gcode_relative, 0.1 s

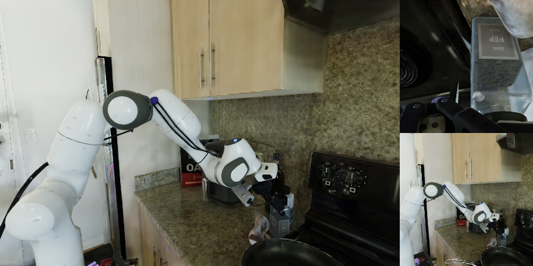R 694 -280 116, 48 -25 -84, 47 89 1, 89. Camera 25 -647 530, 61 78 -14, 79 -62 -2

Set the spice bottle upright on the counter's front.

G91 G1 X-0.6 Y-0.1 Z0.5 A0.0 B0.0 C0.0 S88.7
